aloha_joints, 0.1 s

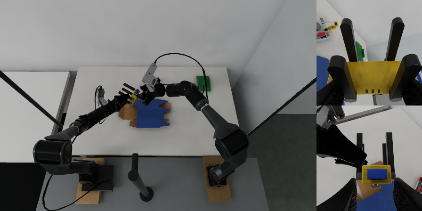R joints 29 96 -84 47 45 -62, 314 61 268, 27 74 -62, 93 -36 -2, 44. L joints -5 79 -25 57 -55 -106, 316 146 199, 66 -73 -17, -11 -32 94, 68. Camera -160 -27 1014, 48 1 -88, 3 -100 0
[-0.084, 1.387, -0.439, 0.988, -0.960, -1.842, 0.72, 0.511, 1.675, -1.458, 0.822, 0.789, -1.085, 0.47]

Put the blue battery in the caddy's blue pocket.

[-0.084, 1.387, -0.439, 0.988, -0.960, -1.842, 0.43, 0.528, 1.710, -1.483, 0.836, 0.767, -1.100, 0.47]
